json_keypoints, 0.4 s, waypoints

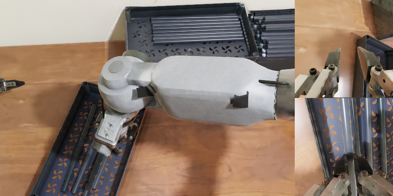R 453 60 77, 7 16 -98, 33 93 17, 11. L 590 303 130, 52 -55 -66, -14 -81 57, 26. Camera 109 -17 880, 50 -1 -86, -2 -100 0
{"right": {"points": [445.1, 40.7, 195.1, 448.3, 45.6, 74.3, 458.5, 74.1, 79.6]}, "left": {"points": [528.6, 369.6, 209.0, 587.2, 284.7, 143.6, 593.8, 322.1, 117.2]}}

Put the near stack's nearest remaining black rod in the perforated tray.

{"right": {"points": [438.5, 46.6, 135.9, 441.7, 56.6, 16.0, 448.1, 75.3, 19.4]}, "left": {"points": [528.6, 369.8, 209.4, 587.2, 284.8, 143.9, 593.8, 322.4, 117.5]}}
